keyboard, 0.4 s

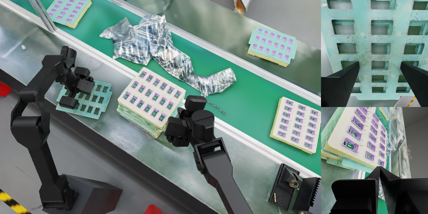R 80 658 264, -29 52 81, 23 -78 58, 0. L -342 837 407, 1 100 -1, -24 0 -97, 72. Camera 855, 2 92 39, 100 -2 0

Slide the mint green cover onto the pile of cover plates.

R> d5 f3 w4 k6 e5 j2 L> r1 x11
